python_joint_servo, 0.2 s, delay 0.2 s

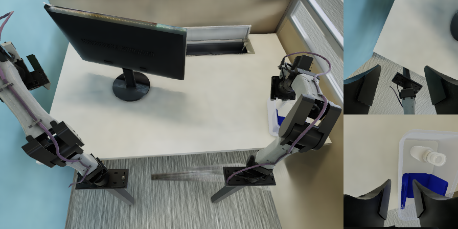R joints -26 91 68 -37 -1 -18, 326 -478 126, 45 -20 -87, -17 -98 14, 43. L joints 41 85 111 -85 5 8, 220 488 330, 44 27 -86, 52 -85 0, 87. Camera -193 39 870, 51 -3 -86, -2 -100 2
right.servo_j([-0.455, 1.591, 1.184, -0.640, -0.021, -0.313])
right.gripper.move(0.043)
left.servo_j([0.719, 1.476, 1.933, -1.491, 0.090, 0.148])
left.gripper.move(0.087)

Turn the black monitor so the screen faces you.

right.servo_j([-0.419, 1.489, 1.246, -0.782, -0.098, -0.325])
